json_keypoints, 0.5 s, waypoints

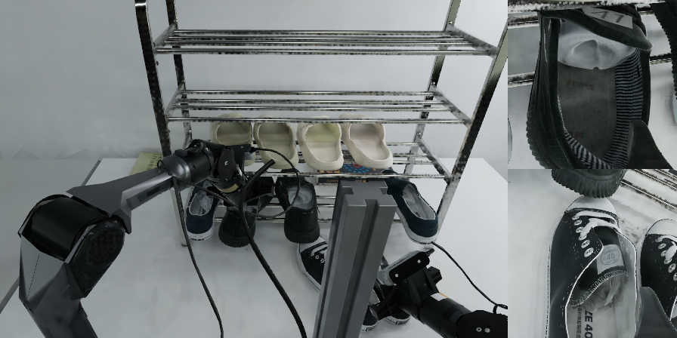R 208 -179 128, 86 29 -42, 42 -87 26, 25. L 364 83 181, 47 -28 -83, -21 -96 21, 28. Camera -242 69 678, 83 0 -56, 1 -100 0
{"right": {"points": [104.6, -213.9, 178.3, 198.2, -159.1, 122.2, 217.3, -198.6, 133.9]}, "left": {"points": [306.8, 116.5, 280.8, 358.8, 59.7, 185.8, 368.7, 105.4, 175.9]}}

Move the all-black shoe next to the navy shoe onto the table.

{"right": {"points": [141.8, -197.6, 159.4, 234.9, -142.1, 103.2, 254.3, -181.5, 114.9]}, "left": {"points": [331.5, 103.2, 240.2, 384.5, 46.8, 145.6, 394.3, 91.6, 135.9]}}
